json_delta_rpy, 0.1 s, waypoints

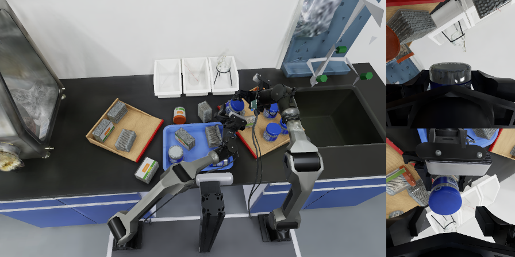R 468 -208 250, 49 42 -76, 10 84 53, 80. L 503 -167 153, 98 -18 -2, 16 86 49, 67. Camera -174 33 1032, 55 -2 -83, -5 -100 -1

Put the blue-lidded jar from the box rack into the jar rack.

{"right": {"position": {"x": -1.6, "y": -4.1, "z": -1.2}, "rotation": {"roll": -0.9, "pitch": 0.9, "yaw": -2.1}, "grip": 0.95}, "left": {"position": {"x": -2.4, "y": -4.6, "z": 21.7}, "rotation": {"roll": 1.3, "pitch": -3.6, "yaw": -0.9}, "grip": 0.61}}
